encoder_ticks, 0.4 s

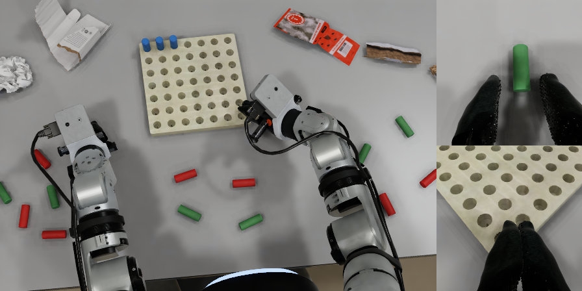R joints -33 -17 13 45 5 16 40, 406 -64 28, 57 63 -52, 73 -68 -2, 0. L joints -28 7 13 28 -7 44 12, 403 230 9, 75 22 -63, 28 -96 -1, 31. Camera 7 31 963, 34 -4 -94, -11 -99 0
1677,1857,2198,2557,2103,2226,2505,0,1733,2132,2196,2367,1967,2548,2181,31

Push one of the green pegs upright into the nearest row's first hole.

1681,1865,2206,2592,2093,2187,2497,0,1733,2139,2193,2382,1968,2532,2166,0
